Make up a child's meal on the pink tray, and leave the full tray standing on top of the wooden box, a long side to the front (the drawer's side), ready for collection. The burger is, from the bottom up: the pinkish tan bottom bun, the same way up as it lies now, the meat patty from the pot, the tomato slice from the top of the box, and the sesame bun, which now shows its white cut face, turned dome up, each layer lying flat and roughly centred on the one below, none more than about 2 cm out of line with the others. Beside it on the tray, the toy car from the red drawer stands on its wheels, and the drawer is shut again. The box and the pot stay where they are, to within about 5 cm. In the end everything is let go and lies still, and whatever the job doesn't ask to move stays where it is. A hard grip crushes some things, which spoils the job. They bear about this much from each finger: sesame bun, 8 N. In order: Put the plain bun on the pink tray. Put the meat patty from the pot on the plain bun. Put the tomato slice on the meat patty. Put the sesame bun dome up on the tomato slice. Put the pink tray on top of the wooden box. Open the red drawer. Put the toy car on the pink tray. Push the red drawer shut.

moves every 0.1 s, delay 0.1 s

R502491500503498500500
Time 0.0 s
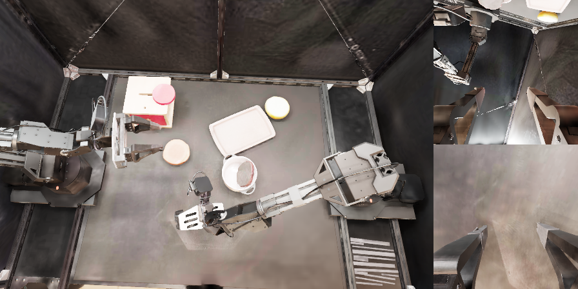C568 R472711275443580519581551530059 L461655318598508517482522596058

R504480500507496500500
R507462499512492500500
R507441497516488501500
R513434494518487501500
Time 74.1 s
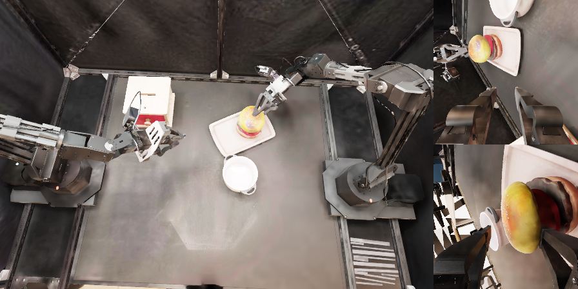C568 R530695355432554450542584534049 L471680327566561544445579473025

R515506506499500497500
R517505510
R517504513
R512504510
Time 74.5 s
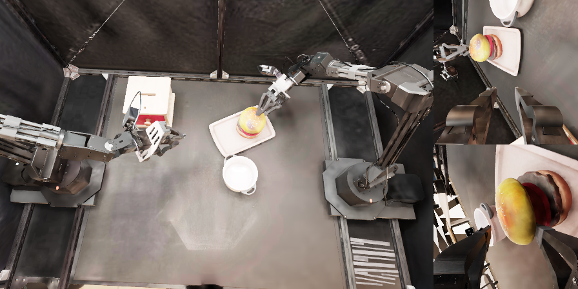C568 R534696356434557450544582535049 L471680327566561544445579473025

R509505507
R508506506
R508506505
R508507505
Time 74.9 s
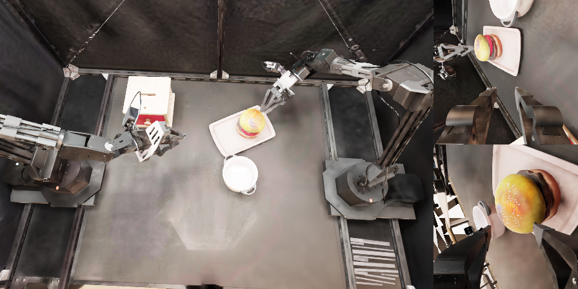C568 R538695359434557451544582536049 L471680327566561544445579473025

R508507505
R507507505
R506507505
R503507503
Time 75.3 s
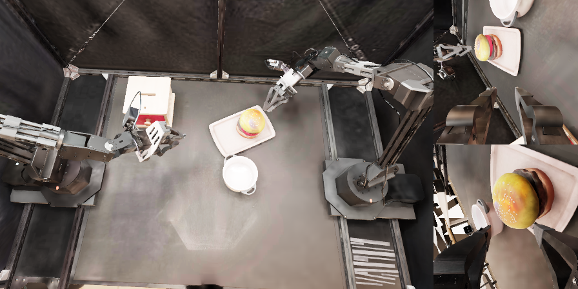C568 R540694361434557451544582536049 L471680327566561544445579473025

R502508501
R501508500
R501508500
R501508500
R501508500
R501506500
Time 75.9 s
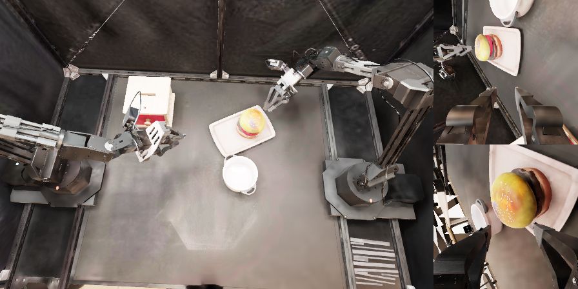C568 R541695361434557450544582535049 L471680327566561544445579473025

R501504501
R500502501
hold
hold
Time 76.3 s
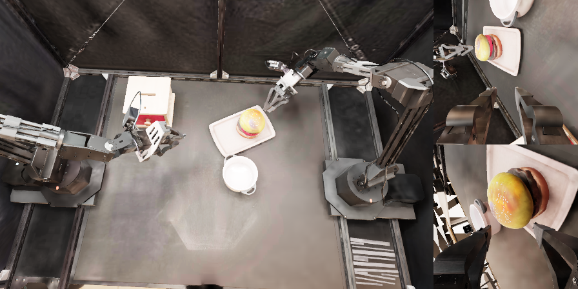C568 R541696361435557450545582535049 L471680327566561544445579473025

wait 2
R503497502 L505506503
R505493503 L511511505502500501500
R510493507501502500495 L520520507
R513494508501504500495 L526525510502499501500
R514493509501504500495 L526525511502499501500
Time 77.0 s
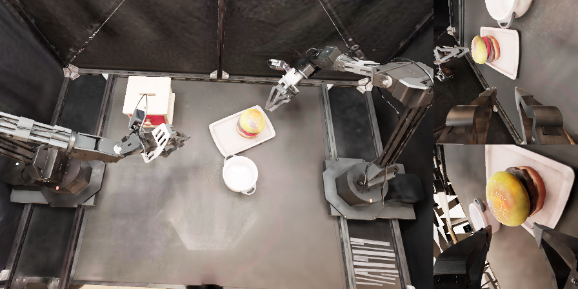C568 R543696363434557451546582534047 L475686328565561545444579473025

R514502504501506499495 L527525511
R511511498501508499495 L527525511
R509515497502509499495 L526523510
R506509496501506499495 L518514508
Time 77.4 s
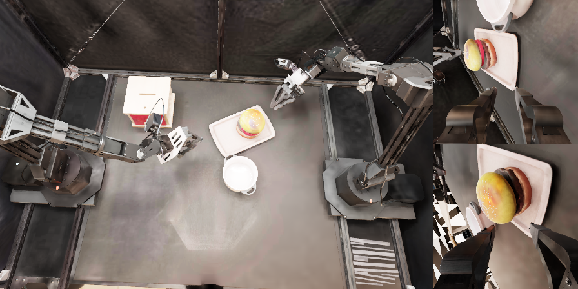C568 R547698365432558455549581531041 L483694330564561546444578474025

R505506497501505499495 L515511506500501499500
R505506496501504499495 L514510507
R505507496502504500495 L513510506499501498500
R504505496501503500495 L511508506
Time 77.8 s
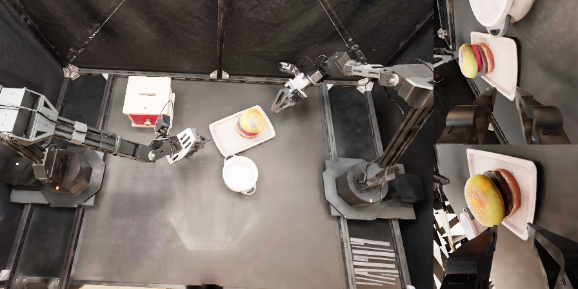C568 R549702365430560461553580528034 L489700332565561545444578474025

R504503497501503500495 L509506505
R503502496501502500495 L508504505
R503502497501502500495 L508503504499500499500
R503502496501502500495 L507503505
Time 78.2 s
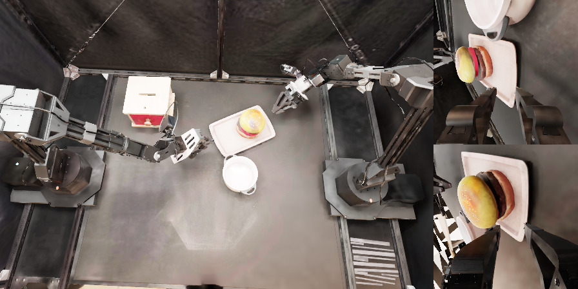C568 R550705365429561464554579527026 L492704333566561544444579475025

R502502497 L507503505
R502501497500501500500 L506501505
R502500496 L504499503
R502499496 L502498503
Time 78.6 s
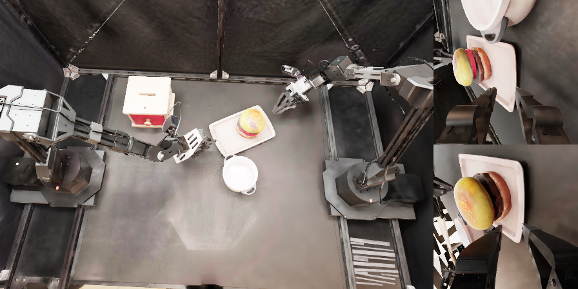C568 R550706365429561466555579527023 L494706334566562543443578474025

R501499496 L502497503
R501499496 L502496503
R501499496 L501496504
R501499497 L501497502
L501497501
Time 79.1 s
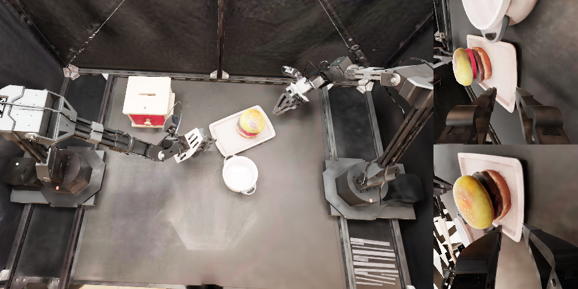C568 R551706364429561466555579526023 L494706334566561543444579474025

L501498500
L501498500
hold
hold
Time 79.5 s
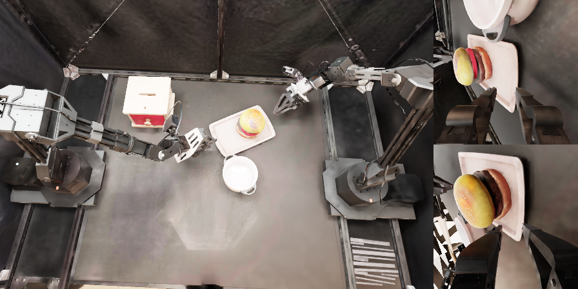C568 R551706364429561466555579526023 L495705334566561543444579474025

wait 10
R498504499 L501504500
R497507498 L503507501
R495514496 L503514502
R494518494 L503519502
R494519493 L501520502
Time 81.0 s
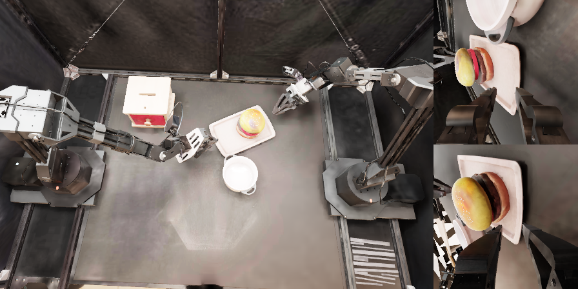C568 R550707365428562468555579527023 L496706334567560543446580473025

R495514493 L500515502
R496513494 L499513502
R497513494 L499514502
R498513495 L499513502
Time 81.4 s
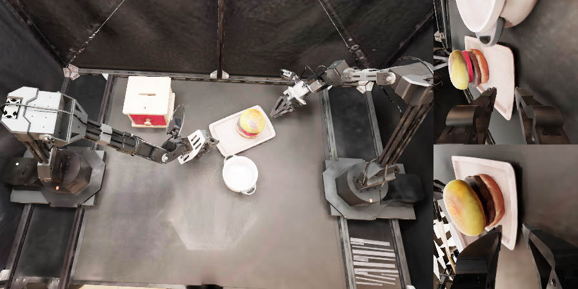C568 R549711364428562468555579527023 L497710334567560543446580474025

R498514495 L498514502
R498513495 L498514502
R498514495 L498514501
R498511494 L497511501
